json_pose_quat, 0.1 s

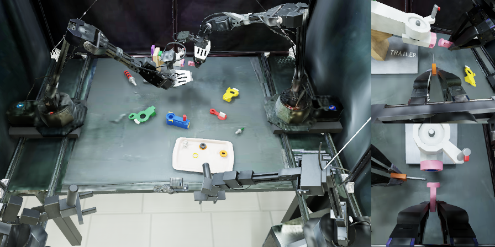R 244 -96 101, 7 25 -96, 98 -21 2, 8. L 180 -29 69, 71 -41 -57, -23 -90 37, 9. Camera -883 -16 1017, 65 -2 -76, -2 -100 0
{"right": {"position": [0.244, -0.096, 0.101], "rotation": [0.076, -0.769, -0.626, -0.110], "gripper": 0.008}, "left": {"position": [0.180, -0.029, 0.069], "rotation": [0.221, 0.886, -0.028, 0.408], "gripper": 0.009}}

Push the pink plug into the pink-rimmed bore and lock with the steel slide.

{"right": {"position": [0.244, -0.093, 0.102], "rotation": [0.077, -0.769, -0.625, -0.111], "gripper": 0.000}, "left": {"gripper": 0.000}}
